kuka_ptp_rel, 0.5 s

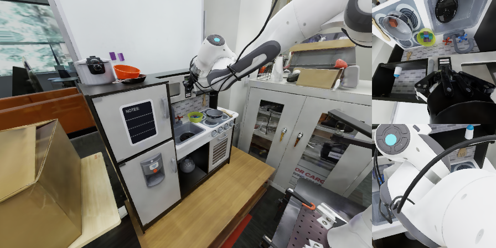R joints -33 26 29 -97 -50 159 45, 808 -94 272, 68 -20 -71, 28 96 0, 10. Camera 204 456 479, 67 -56 -48, -66 -75 -5

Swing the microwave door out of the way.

PTP_REL {A1 0.35, A2 2.08, A3 0.32, A4 2.80, A5 -0.16, A6 -1.12, A7 -0.61}
GRIP(10.0)
